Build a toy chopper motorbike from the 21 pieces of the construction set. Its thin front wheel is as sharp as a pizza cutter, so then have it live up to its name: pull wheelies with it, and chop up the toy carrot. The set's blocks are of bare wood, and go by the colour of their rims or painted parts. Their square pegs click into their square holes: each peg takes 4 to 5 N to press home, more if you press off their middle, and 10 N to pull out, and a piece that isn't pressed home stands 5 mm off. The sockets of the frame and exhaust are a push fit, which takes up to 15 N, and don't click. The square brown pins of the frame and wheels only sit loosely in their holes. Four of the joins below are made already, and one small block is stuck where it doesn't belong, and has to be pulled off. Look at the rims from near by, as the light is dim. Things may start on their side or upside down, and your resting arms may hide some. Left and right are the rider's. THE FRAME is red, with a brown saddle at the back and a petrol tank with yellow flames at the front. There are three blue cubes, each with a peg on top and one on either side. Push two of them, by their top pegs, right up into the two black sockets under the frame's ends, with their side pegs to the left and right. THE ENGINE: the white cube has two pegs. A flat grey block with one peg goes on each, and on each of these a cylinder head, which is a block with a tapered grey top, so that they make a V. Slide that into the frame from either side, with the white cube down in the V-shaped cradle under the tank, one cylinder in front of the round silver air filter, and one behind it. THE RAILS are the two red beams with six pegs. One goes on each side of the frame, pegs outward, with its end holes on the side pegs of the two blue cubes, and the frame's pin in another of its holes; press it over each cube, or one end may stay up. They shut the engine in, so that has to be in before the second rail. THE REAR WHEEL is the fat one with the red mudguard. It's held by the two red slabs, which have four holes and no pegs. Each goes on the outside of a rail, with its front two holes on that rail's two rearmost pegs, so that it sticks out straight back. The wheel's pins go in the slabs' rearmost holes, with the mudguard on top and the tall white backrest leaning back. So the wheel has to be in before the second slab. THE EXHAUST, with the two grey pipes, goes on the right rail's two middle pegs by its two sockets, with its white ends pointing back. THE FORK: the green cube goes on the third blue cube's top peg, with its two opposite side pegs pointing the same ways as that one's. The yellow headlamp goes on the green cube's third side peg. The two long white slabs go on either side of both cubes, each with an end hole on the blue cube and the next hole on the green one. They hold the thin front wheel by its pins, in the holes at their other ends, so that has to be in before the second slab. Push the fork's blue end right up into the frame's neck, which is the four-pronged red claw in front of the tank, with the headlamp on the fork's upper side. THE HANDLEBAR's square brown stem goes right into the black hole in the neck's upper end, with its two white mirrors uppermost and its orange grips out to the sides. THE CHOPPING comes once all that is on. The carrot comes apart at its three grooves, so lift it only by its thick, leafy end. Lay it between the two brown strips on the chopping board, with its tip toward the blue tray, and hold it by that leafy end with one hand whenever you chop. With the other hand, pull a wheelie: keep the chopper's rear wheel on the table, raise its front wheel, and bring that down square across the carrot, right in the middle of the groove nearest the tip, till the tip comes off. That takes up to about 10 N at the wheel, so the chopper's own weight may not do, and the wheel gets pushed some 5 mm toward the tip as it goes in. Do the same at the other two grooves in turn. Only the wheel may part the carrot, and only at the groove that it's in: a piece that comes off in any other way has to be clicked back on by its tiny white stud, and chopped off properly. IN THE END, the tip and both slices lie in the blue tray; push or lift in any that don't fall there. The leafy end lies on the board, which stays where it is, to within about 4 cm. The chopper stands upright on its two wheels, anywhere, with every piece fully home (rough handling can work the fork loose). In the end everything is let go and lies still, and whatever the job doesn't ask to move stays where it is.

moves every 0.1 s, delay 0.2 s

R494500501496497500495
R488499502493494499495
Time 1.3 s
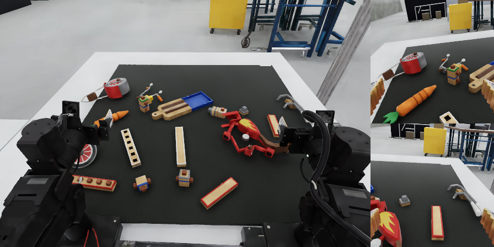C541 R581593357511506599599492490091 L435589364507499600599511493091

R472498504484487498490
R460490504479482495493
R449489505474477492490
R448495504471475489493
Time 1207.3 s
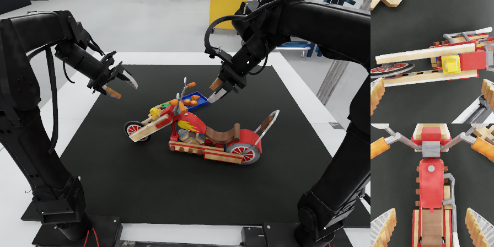C541 R519579370444582513522500598062 L455585385563576516576443469090

hold
hold
hold
hold
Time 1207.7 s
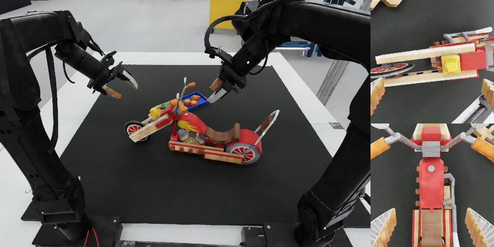C541 R519579370444582513522500598062 L455585385563576516576443469090

hold
hold
hold
hold
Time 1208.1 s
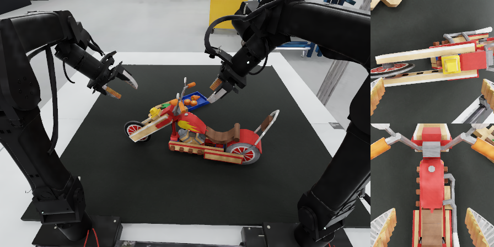C541 R519579370444582513522500598062 L455585385563576516576443469090

done
